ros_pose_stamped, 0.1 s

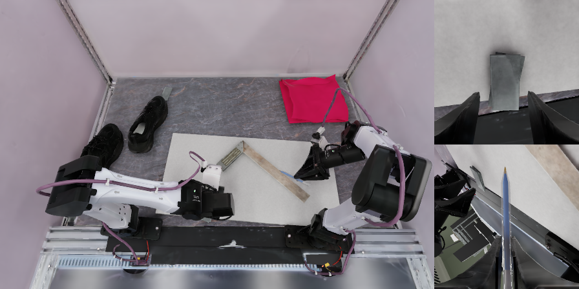R 174 -242 116, -2 77 -64, -22 -63 -75, 9. L 75 54 62, 49 -9 -86, -16 -99 1, 52. Camera -139 -13 851, 49 5 -87, 6 -100 -3
right_pose: {position: {x: 0.1737, y: -0.2419, z: 0.1160}, orientation: {x: -0.900, y: 0.096, z: 0.058, w: 0.420}}
right_gripper: {position: 0.0088}
left_pose: {position: {x: 0.0753, y: 0.0535, z: 0.0616}, orientation: {x: 0.963, y: -0.074, z: 0.259, w: 0.026}}
left_gripper: {position: 0.0518}

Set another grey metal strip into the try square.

right_pose: {position: {x: 0.1737, y: -0.2419, z: 0.1159}, orientation: {x: -0.900, y: 0.096, z: 0.058, w: 0.421}}
right_gripper: {position: 0.0000}
left_pose: {position: {x: 0.0753, y: 0.0523, z: 0.0505}, orientation: {x: 0.963, y: -0.074, z: 0.258, w: 0.029}}
left_gripper: {position: 0.0526}
